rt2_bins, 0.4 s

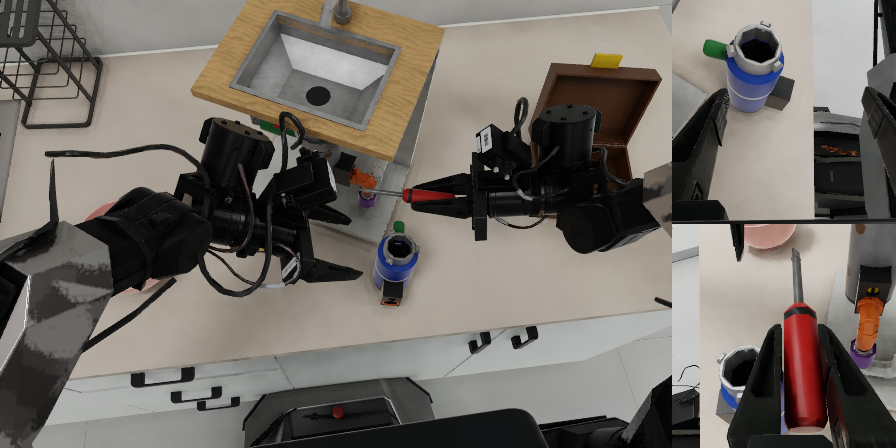R 339 -131 178, 21 95 -24, 96 -25 -16, 18. L 282 -20 193, -10 -84 -54, -98 -2 21, 72. Camera 54 20 763, 41 -6 -91, -14 -99 0

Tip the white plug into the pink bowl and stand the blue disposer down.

0 147 107 109 128 224 92 247 147 110 87 70 109 112 78
